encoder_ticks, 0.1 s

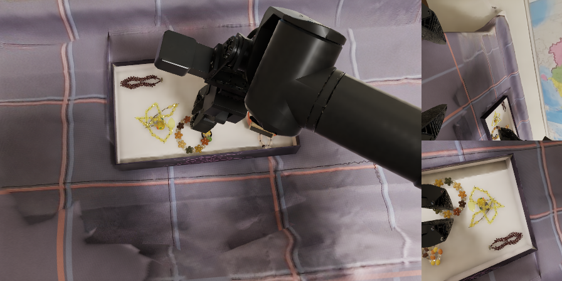R joints -58 -14 72 -73 -19 56 39, 505 24 19, 10 37 -92, 97 -26 0, 12. L joints 33 7 60 -140 0 45 -76, 266 445 207, 75 -29 -59, -36 -93 0, 92. Camera 167 26 859, 33 -3 -94, -8 -100 0
1390,1887,2871,1216,1834,2680,2494,12,2422,2126,2729,453,2047,2558,1184,92

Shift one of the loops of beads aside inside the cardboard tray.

1373,1872,2860,1168,1824,2719,2498,0,2422,2126,2729,453,2047,2558,1184,92
